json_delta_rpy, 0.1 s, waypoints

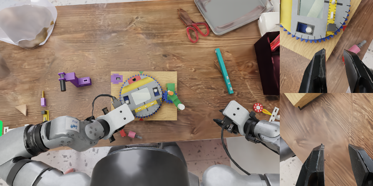R 175 -255 93, 40 44 -80, 76 -65 3, 31. L 179 62 123, 31 -44 -84, -89 -45 -9, 23. Camera 106 9 737, 24 -1 -97, -5 -100 0

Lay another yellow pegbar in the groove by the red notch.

{"right": {"position": {"x": 0.6, "y": -0.3, "z": 0.3}, "rotation": {"roll": 0.3, "pitch": -0.1, "yaw": 0.3}, "grip": 0.40}, "left": {"position": {"x": -2.7, "y": 23.8, "z": 11.8}, "rotation": {"roll": -9.9, "pitch": 1.8, "yaw": 4.6}, "grip": 0.40}}
